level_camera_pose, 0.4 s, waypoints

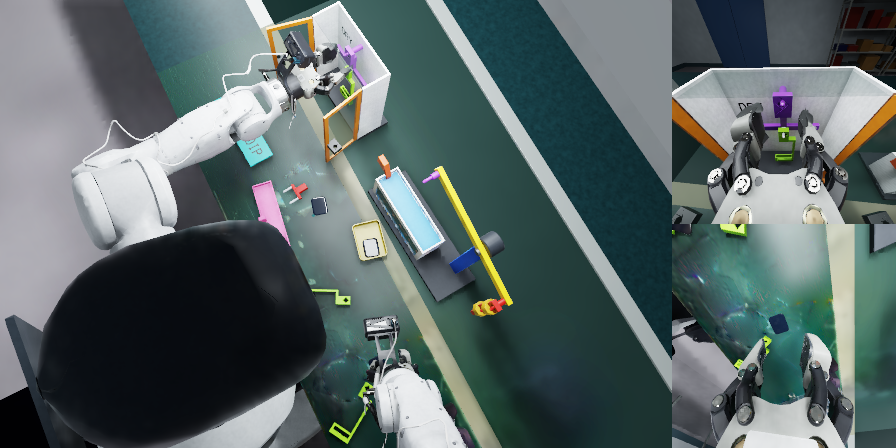R 113 1106 -41, -3 97 25, 99 0 13, 50. L 11 997 615, 85 0 53, 53 0 -85, 45. Camera 1213, 0 97 23, 100 0 0
R528777240497597525599500513050 L503749404585500553553500415045

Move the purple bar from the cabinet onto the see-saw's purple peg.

R528777240497597525599500513049 L505749405585500552552500415047
